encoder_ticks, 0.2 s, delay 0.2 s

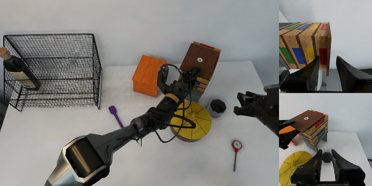R joints -29 59 -39 56 34 -71, 313 -341 246, 84 9 -53, 10 -99 0, 22. L joints -54 127 -93 -23 -32 -72, 420 -203 227, 74 -67 -3, 2 -2 100, 36. Camera 25 15 792, 50 -3 -87, -5 -100 0
1721,2715,1601,2690,2440,1238,22,1432,3487,988,1782,1686,1228,36

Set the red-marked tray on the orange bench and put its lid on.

1721,2715,1601,2690,2440,1238,21,1431,3490,999,1768,1652,1235,35
